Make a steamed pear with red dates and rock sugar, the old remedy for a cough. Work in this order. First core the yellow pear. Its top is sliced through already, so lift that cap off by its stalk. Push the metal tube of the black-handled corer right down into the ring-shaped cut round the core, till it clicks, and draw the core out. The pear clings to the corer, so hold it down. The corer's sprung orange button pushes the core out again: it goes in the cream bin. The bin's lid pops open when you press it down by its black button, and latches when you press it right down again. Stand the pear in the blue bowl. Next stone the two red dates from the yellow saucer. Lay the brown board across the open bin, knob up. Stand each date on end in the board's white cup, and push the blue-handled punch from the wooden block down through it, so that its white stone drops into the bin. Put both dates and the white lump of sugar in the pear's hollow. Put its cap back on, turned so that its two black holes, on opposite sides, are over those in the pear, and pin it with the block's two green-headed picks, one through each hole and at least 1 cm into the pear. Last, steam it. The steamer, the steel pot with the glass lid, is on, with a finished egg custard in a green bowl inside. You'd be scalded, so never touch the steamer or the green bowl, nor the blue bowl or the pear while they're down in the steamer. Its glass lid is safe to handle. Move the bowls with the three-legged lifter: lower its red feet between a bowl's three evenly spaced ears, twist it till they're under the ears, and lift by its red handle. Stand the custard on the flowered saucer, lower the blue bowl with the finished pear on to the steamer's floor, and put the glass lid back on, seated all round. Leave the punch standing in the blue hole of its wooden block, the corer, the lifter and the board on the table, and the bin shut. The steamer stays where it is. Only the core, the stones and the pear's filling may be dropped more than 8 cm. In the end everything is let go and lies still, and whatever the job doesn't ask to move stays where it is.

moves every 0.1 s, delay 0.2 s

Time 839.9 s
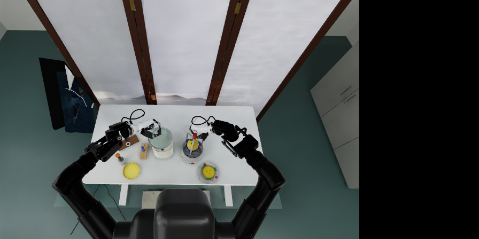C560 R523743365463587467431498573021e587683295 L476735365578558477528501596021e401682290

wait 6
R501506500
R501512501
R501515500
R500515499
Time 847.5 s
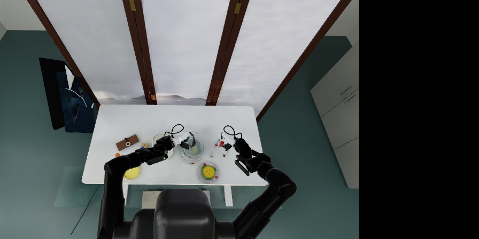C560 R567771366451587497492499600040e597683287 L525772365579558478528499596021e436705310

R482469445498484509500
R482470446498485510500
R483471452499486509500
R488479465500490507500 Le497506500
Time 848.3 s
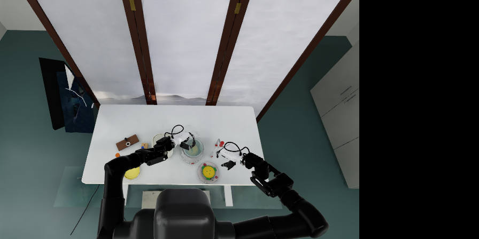C560 R556755333442577473459501591040e612682259 L525773364579558478528499596021e435707310

hold
hold
L500500500500500500529
L500500500500500500529
L500500500500500500518
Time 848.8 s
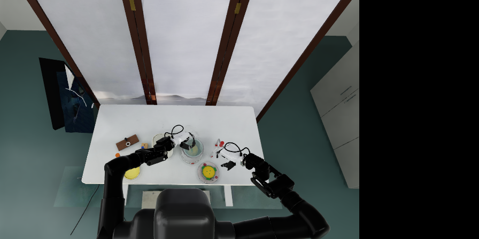C560 R556754333441577474459500591040e612683258 L525773364579558478528499596021e435707310

L500501500500500500506
hold
hold
hold
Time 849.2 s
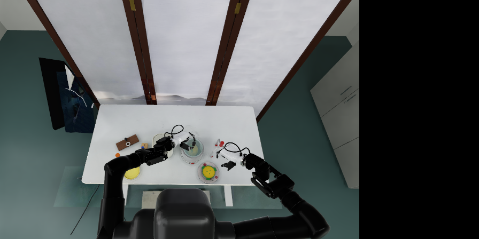C560 R556754332441577474459500591040e612683258 L525773365579558478528499596038e434707310

L498489501
L496477502
L482475498501501501500
L470481492501502502500
L451488485501502504500
L440490480502502505500
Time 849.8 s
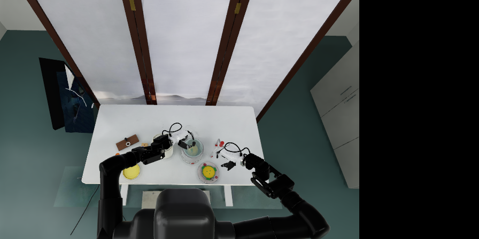C560 R556754332441577474459500591040e612683258 L520766364578558477529499596038e429702309

L434491479502502505500
L434490479502503505500
L433490479501502505500
L434490479501502505500
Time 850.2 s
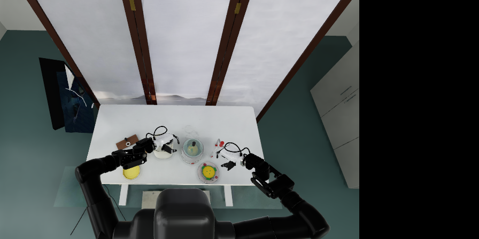C560 R556754332441577474459500591040e612683258 L497763355572564475534498594038e410693301

L434490479502502505500e455494455
L435490480502502505500e459498451
L435490479501501504500
L434490479502501504500
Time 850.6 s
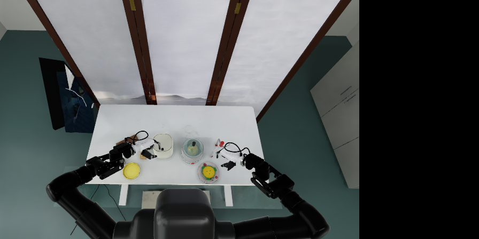C560 R556754332441577474459500591040e612683258 L470759345565571473539500592038e392688284

L440491481502501504500
L447492483501501503500
L462493489501500502500
L474495493501499501500
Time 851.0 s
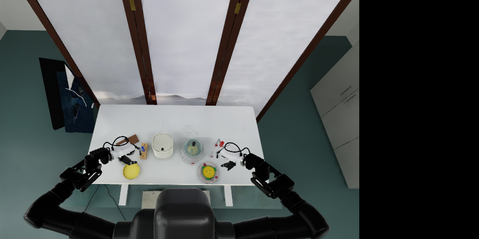C560 R556754332441577474459500591040e612683258 L445756336559575471543501590038e382689265

L489497496
L496499499
hold
hold
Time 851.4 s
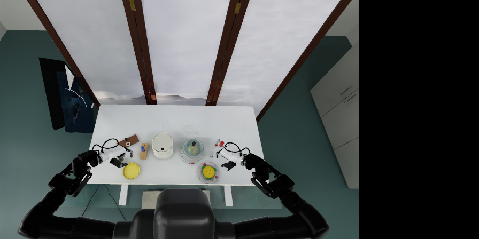C560 R556754332441577474459500591040e612683258 L436755333558577472543500591038e379690257

hold
hold
hold
hold
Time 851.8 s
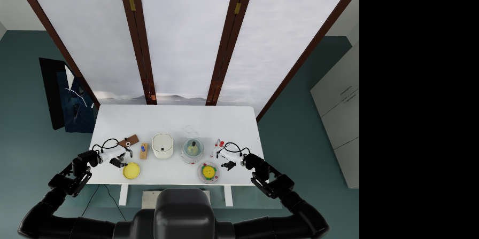C560 R556754332441577474459500591040e612683258 L436755333558577472543500591038e379690257

hold
hold
hold
hold
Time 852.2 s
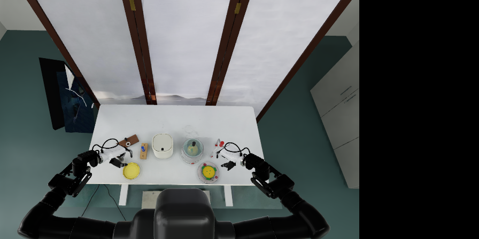C560 R556754332441577474459500591041e612683258 L436755333558577472543500591038e379690257

hold
hold
hold
hold
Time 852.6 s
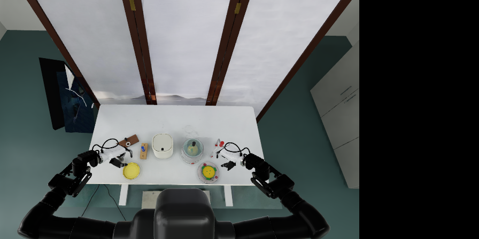C560 R556754332441577474459500591041e612683258 L436755333558577472543500591038e379690257

done
